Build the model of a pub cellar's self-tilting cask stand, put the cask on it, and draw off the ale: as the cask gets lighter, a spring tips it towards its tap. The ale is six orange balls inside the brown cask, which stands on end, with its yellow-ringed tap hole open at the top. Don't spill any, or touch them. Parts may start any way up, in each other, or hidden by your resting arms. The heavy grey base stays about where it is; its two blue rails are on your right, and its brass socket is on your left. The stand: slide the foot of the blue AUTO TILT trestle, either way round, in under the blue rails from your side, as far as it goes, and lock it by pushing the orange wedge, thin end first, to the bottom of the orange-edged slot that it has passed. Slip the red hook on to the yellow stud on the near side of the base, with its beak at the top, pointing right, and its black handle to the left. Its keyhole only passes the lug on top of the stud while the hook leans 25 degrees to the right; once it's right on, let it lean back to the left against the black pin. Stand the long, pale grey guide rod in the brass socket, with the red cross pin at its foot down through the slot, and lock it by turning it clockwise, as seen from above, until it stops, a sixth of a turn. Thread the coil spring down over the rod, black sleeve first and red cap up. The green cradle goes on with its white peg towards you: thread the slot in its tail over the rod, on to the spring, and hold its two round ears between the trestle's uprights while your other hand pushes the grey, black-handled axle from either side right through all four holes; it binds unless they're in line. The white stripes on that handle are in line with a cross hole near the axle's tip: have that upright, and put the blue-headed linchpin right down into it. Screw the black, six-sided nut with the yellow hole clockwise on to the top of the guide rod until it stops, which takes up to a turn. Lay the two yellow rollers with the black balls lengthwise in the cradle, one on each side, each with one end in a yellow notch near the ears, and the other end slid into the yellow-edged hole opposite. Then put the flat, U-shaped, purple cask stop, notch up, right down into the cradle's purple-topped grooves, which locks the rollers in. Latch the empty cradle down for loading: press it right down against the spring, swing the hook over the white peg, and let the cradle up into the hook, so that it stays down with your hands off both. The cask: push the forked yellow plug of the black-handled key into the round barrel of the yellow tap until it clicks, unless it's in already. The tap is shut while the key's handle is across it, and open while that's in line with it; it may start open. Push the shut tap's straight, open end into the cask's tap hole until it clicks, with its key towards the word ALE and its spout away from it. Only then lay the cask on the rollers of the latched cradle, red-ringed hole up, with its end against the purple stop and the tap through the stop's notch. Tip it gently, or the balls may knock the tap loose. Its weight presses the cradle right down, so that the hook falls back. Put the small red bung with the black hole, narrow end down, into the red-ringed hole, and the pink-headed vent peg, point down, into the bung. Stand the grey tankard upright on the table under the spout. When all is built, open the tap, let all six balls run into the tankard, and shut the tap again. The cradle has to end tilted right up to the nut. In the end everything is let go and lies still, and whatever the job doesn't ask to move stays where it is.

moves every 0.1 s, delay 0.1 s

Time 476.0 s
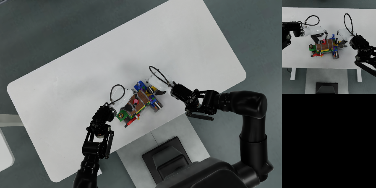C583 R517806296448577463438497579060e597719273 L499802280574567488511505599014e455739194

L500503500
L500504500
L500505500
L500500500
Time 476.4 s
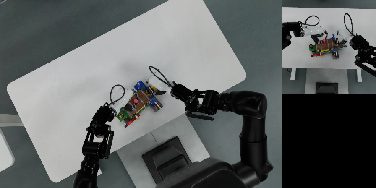C583 R517806296448577463438497579060e597719273 L499802280574566489511504599014e455740194

hold
hold
hold
hold
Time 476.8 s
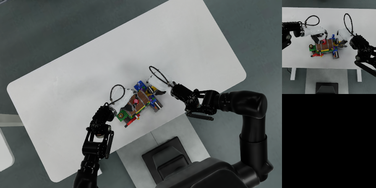C583 R517806296448577463438497579060e597719273 L499802280574567489511505599014e455740195

L500501501501500500524
L500501501501500500524
L501501500500500499514
L501499500500500499505
hold
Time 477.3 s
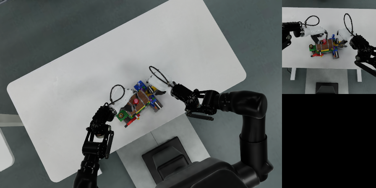C583 R517806296448577463438497579060e597719273 L499802280574567489511505599027e455740194

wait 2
L497490501
L493481502
L475478493502498504500
L460481481504496507500
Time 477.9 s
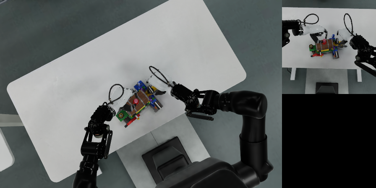C583 R517806296448577463438497579060e597719273 L497798280574567489511505599027e454738192

L449487471504493510500
L445493465505492511500
L444494463505492512500
L443495462505492512500
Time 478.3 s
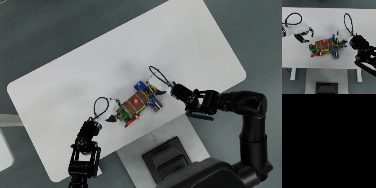C583 R517806296448577463438497579060e597719273 L477793267564577499502499600028e448732175

L444494463505493511500
L444494462505492511500
L445494463505492511500
L446494462505492511500
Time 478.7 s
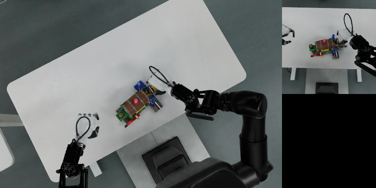C583 R517806296448577463438497579060e597719273 L454791252549587511493491599028e446729154

L451495466505493510500
L456496469504494509500
L468498477502496506500
L478499484502496504500
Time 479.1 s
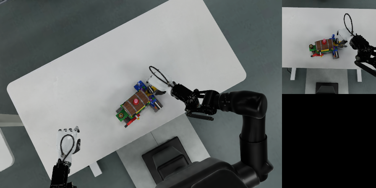C583 R517806296448577463438497579060e597719273 L436789239535592520487484598028e449730140

L489499492501498502500
L496501496
hold
hold
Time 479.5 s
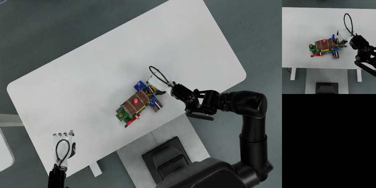C583 R517806296448577463438497579060e597719273 L432789236532592522485482597028e450730137

hold
R499503500501504500500
R498507499502507500500
R498512496501506500500
R499515495500506499500
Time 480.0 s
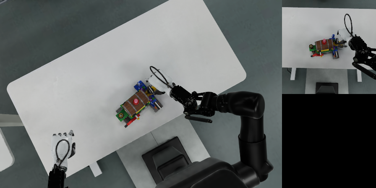C583 R517807297445577468444494583060e594719273 L431789236532592522485482597028e450730137

R500516496499503499500e483502496
R499514496e485501496
R496505498501499500460
R499501499501500500460
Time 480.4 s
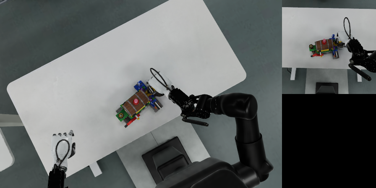C583 R516813296444578470447495585041e589721272 L431789236532592522485482597028e450730137

R501501499500500500465
R501501499500500500465
R501501500500500500465
hold
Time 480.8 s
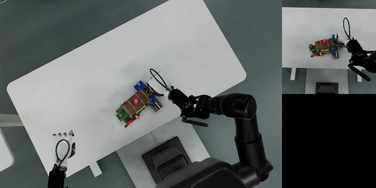C583 R516813296444577470447494585041e589721272 L431789236532592522485482597028e450730137

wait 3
R500500500500494500490
R500500500500488500490
R501500501500485501490
R501501501500484501490
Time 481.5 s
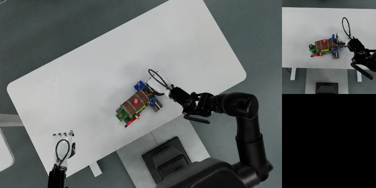C583 R516813296448578464437494577041e591721273 L431789236532592522485482597028e450730137

R501501501500484501490
R501500501500483501490
R501500501499483501490
R501501501500484501490
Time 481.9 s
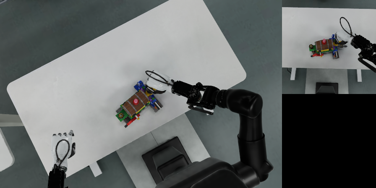C583 R516813296460577450417492556041e595723275 L431789236532592522485482597028e450730137

R501501502500484501490
R500501501500484501490
R500501502500486501490
R500501502500487501490
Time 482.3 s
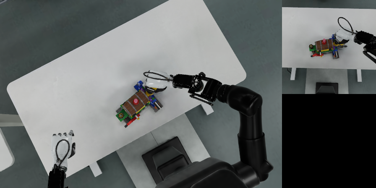C583 R516813296470577443407491537041e596726276 L431789236532592522485482597028e450730137

R500501501500493500490
hold
hold
hold
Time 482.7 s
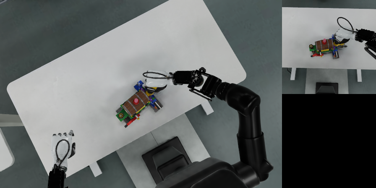C583 R516813296475576441405491528041e596728277 L431789236532592522485482597028e450730137

hold
R499500500500500500524
R499500500500500500524
R500500500500500500518
R500500500500500501505
hold
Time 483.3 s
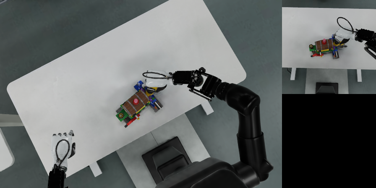C583 R516813296475576441405491528053e596728277 L431789236532592522485482597028e450730137

hold
hold
R500491501
R500482501
R500481501495509500476
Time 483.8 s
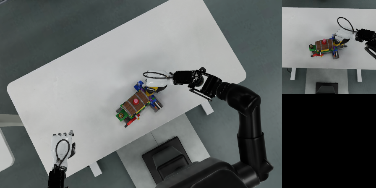C583 R517812296475576440405491529053e596727276 L431789236532592522485482597028e450730137

R500484500490518499476
R502491499486526498491
R502494499484531498500
R503498498485533497500
